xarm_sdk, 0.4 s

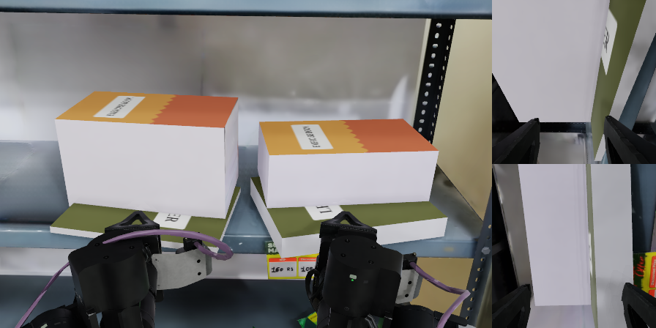R 213 -106 431, 99 -15 1, 2 4 -100, 63. L 222 177 428, 99 15 3, 3 -1 -100, 44. Camera -355 19 802, 91 2 -42, 2 -100 1
right.set_servo_cartesian([213.0, -106.0, 430.6, -89.4, 2.1, -98.4])
right.set_gripper_position(598)
left.set_servo_cartesian([222.1, 177.0, 427.7, -88.5, -1.1, -81.6])
left.set_gripper_position(418)

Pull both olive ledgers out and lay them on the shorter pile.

right.set_servo_cartesian([262.5, -123.0, 485.0, -87.1, -0.6, -94.0])
right.set_gripper_position(610)
left.set_servo_cartesian([292.7, 182.5, 463.2, -85.9, 0.8, -86.6])
left.set_gripper_position(430)
